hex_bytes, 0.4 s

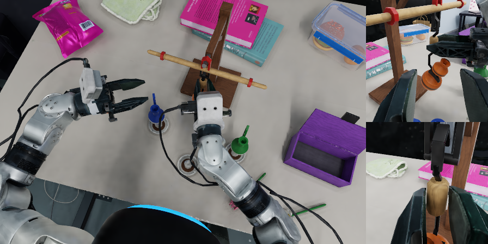R 45 516 298, -8 0 100, 100 0 8, 15. L -87 492 265, 97 -1 25, 25 1 -97, 34. Camera 693, 0 93 37, 100 0 0

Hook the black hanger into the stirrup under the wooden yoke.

7937EC7D2800800800FFF80080080080080080097A
